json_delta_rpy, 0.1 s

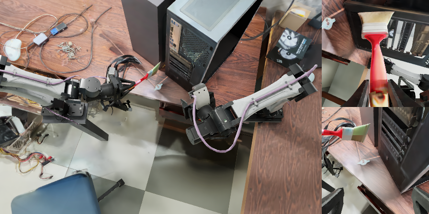R -5 -117 222, 77 39 -51, 45 -89 0, 74. L 66 127 172, 37 -87 -31, 26 -22 94, 19. Camera -287 -6 979, 30 1 -95, 1 -100 -1

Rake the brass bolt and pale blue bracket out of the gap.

{"right": {"grip": 0.84}, "left": {"position": {"x": 0.1, "y": 0.0, "z": -0.9}, "rotation": {"roll": 0.3, "pitch": 0.2, "yaw": -0.1}, "grip": 0.00}}
